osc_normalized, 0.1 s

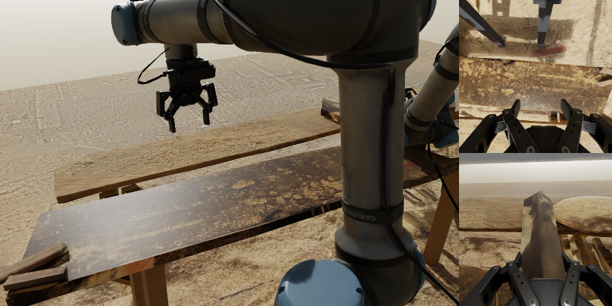R 660 -543 19, 75 2 -66, 3 -100 0, 81. L 551 254 240, -14 0 -99, -2 100 0, 88. Camera -284 599 654, 77 -42 -47, -48 -88 0

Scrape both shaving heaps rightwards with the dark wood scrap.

[-0.005, -0.075, 0.001, 0.000, 0.000, 0.000, 0.08, 0.000, 0.000, 0.000, 0.000, 0.000, 0.000, -1.00]
